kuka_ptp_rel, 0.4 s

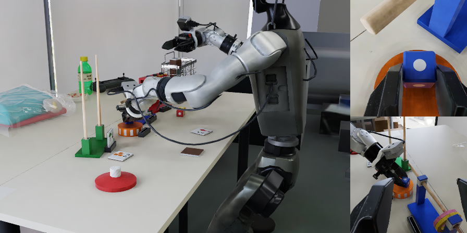R joints -46 -53 -1 17 38 29 73, 356 -136 236, 38 92 -15, 93 -38 3, 53. L joints -52 43 -42 22 -46 30 -23, 407 83 42, 56 -57 -60, -71 -71 0, 24. Camera -159 1178 400, 34 -90 -27, -93 -35 0

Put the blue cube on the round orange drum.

R: GRIP(52.9)
L: PTP_REL {A1 0.02, A2 0.08, A3 0.05, A4 -0.22, A5 -0.05, A6 0.09, A7 0.13}
L: GRIP(34.6)
